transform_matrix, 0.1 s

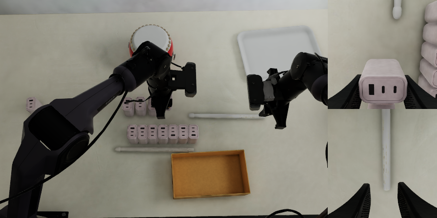R 347 -267 92, 0 16 -99, 100 4 0, 29. L 363 8 90, 3 -12 -99, -100 -4 -3, 43. Camera 17 -13 858, 38 3 -93, 5 -100 -1
right matrix: -0.044 0.999 -0.003 0.347 0.985 0.043 0.165 -0.267 0.165 0.004 -0.986 0.092; gripper: 0.029
left matrix: 0.041 -0.999 0.031 0.363 -0.991 -0.045 -0.123 0.008 0.124 -0.026 -0.992 0.090; gripper: 0.043

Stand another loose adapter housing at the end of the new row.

right matrix: -0.043 0.999 -0.003 0.348 0.985 0.043 0.166 -0.267 0.166 0.004 -0.986 0.092; gripper: 0.030
left matrix: 0.037 -0.999 0.010 0.364 -0.994 -0.037 -0.105 0.014 0.105 -0.006 -0.994 0.051; gripper: 0.033
